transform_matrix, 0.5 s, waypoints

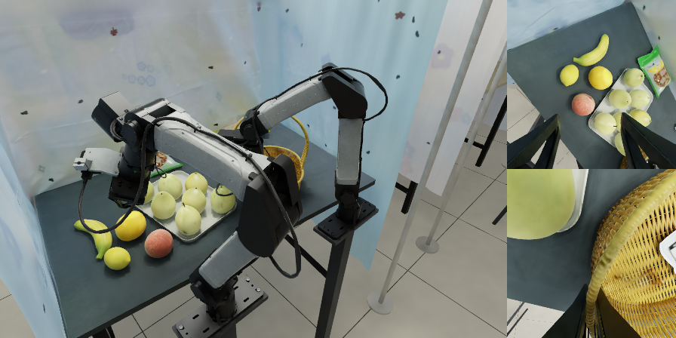R 224 -62 66, 4 -7 -100, 40 -91 8, 8. L 231 299 260, 52 15 -84, 73 -59 35, 65. Camera -384 459 719, 62 -53 -58, -65 -76 -1
right matrix: 0.917 0.398 0.044 0.224 0.400 -0.914 -0.073 -0.062 0.011 0.085 -0.996 0.066; gripper: 0.008
left matrix: 0.438 0.732 0.521 0.231 0.797 -0.585 0.152 0.299 0.416 0.348 -0.840 0.260; gripper: 0.065

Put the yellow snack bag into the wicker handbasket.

right matrix: 0.914 0.405 0.028 0.219 0.406 -0.911 -0.078 -0.062 -0.006 0.083 -0.997 0.072; gripper: 0.046
left matrix: 0.438 0.733 0.520 0.231 0.797 -0.584 0.153 0.299 0.416 0.347 -0.841 0.260; gripper: 0.064
